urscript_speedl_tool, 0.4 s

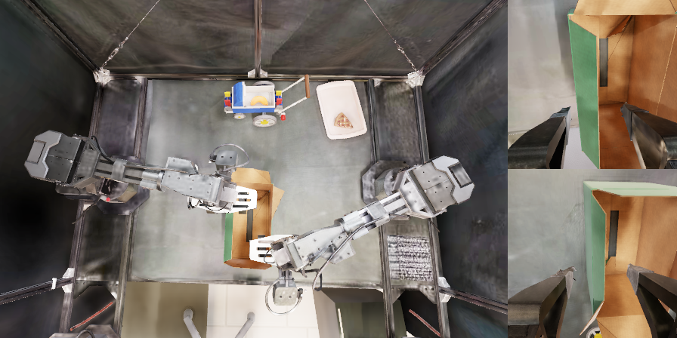R 51 757 -37, -9 100 2, -100 -9 3, 49. L -66 757 61, 8 100 -3, 100 -8 -4, 49. Camera 987, -1 98 21, 100 1 0

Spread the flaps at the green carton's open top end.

speedl(in_tool([-0.005, 0.006, 0.116, 0.02, -0.02, 0.00]), a=5) # right
rq_move(58) # right
speedl(in_tool([0.014, -0.028, 0.123, 0.01, 0.00, 0.01]), a=5) # left
rq_move(58) # left
